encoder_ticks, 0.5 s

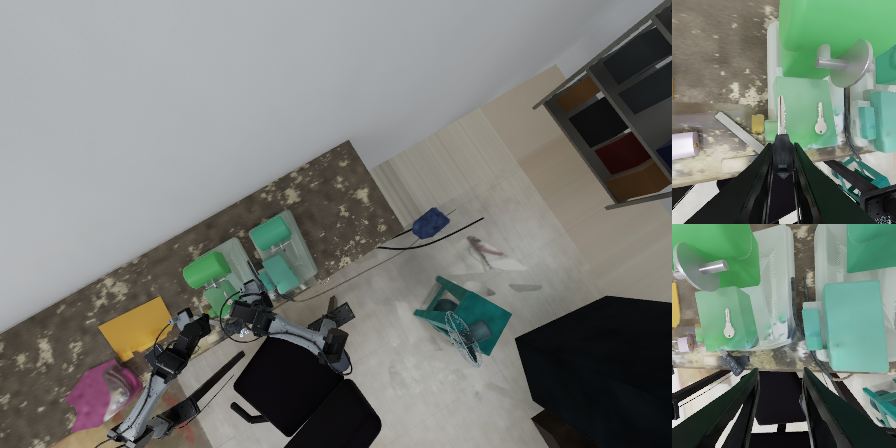R joints 41 81 75 -61 6 44, 258 -202 202, 37 18 -91, -4 -98 -20, 46. L joints -57 114 107 -57 -14 -56, 297 22 183, 43 -21 -88, -1 -97 23, 23. Camera 209 -545 1419, 12 -7 -99, -51 -86 0
2510,2970,2905,1357,2119,2547,46,1401,3345,3262,1395,1885,1409,23

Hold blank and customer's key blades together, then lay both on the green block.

2413,2880,2846,1352,2026,2454,46,1362,3491,3467,1265,1819,1386,0
